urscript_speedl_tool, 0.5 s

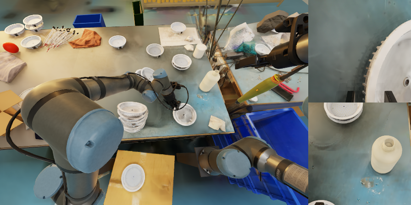R 401 340 334, -6 87 48, 99 2 10, 87. L 184 735 301, 46 83 -31, 65 -55 -52, 33. Camera 766, 4 91 42, 100 -4 0

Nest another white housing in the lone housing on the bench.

speedl(in_tool([0.000, 0.000, 0.000, 0.00, 0.00, 0.00]), a=5) # right
rq_move(2) # right
speedl(in_tool([0.002, -0.006, -0.114, 0.00, 0.00, 0.00]), a=5) # left
rq_move(152) # left
